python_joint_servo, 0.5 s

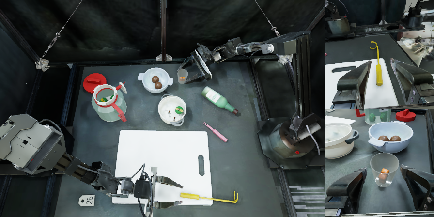R joints -65 43 7 82 75 -139, 318 -87 36, -37 89 -28, 92 38 0, 62. L joints -29 30 35 -25 -62 11, -182 -37 89, -13 -99 -9, -99 14 -1, 36. Camera -223 11 811, 44 0 -90, -3 -100 -1
right.servo_j([-1.142, 0.749, 0.129, 1.434, 1.312, -2.423])
right.gripper.move(0.062)
left.servo_j([-0.499, 0.525, 0.615, -0.428, -1.090, 0.199])
left.gripper.move(0.036)

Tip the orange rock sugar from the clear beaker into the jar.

right.servo_j([-1.142, 0.751, 0.128, 1.434, 1.308, -2.424])
right.gripper.move(0.000)
